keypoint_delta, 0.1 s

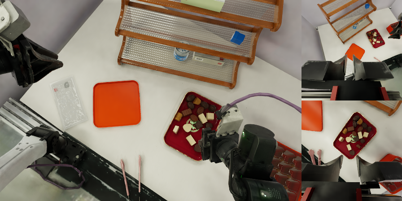R 186 607 45, -19 78 60, 98 8 20, 46. L -212 395 208, 70 48 53, 62 -2 -79, 20. Camera 762, 1 96 27, 100 -1 0

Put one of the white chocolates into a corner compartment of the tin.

R529514528492521449471512482 L499495495502501494511499490
